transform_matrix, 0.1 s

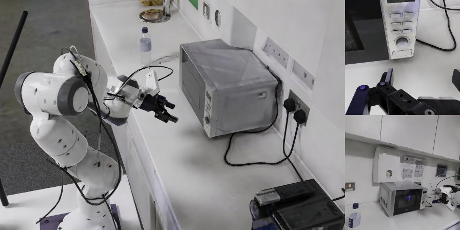R 266 -378 159, -10 -84 -54, -99 12 -1, 88. Camera -1075 4 1201, 77 -21 -60, -26 -96 0
matrix: -0.073 -0.992 -0.099 0.266 -0.530 0.123 -0.839 -0.378 0.845 -0.009 -0.535 0.159; gripper: 0.088

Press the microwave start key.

matrix: -0.074 -0.991 -0.111 0.260 -0.524 0.134 -0.841 -0.372 0.849 -0.004 -0.529 0.161
